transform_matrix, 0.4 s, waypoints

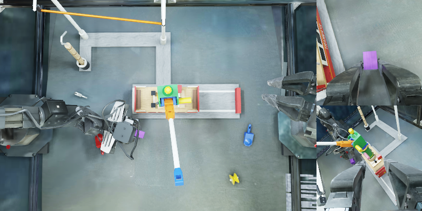R 73 -217 336, 29 85 -44, 81 -47 -36, 29. L -24 85 44, -22 -68 -70, -96 29 2, 20. Camera -3 4 857, 8 2 -100, 1 -100 -2
right matrix: 0.507 0.810 0.295 0.073 0.253 -0.466 0.848 -0.217 0.824 -0.355 -0.441 0.336; gripper: 0.029
left matrix: -0.185 -0.957 -0.222 -0.024 -0.672 0.288 -0.682 0.085 0.717 0.024 -0.697 0.044; gripper: 0.020

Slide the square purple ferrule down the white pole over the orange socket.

right matrix: 0.782 0.622 -0.031 -0.003 0.240 -0.256 0.936 -0.137 0.575 -0.740 -0.349 0.300; gripper: 0.035
left matrix: 0.041 -0.949 -0.313 -0.073 -0.458 0.260 -0.850 0.030 0.888 0.178 -0.424 0.126; gripper: 0.000
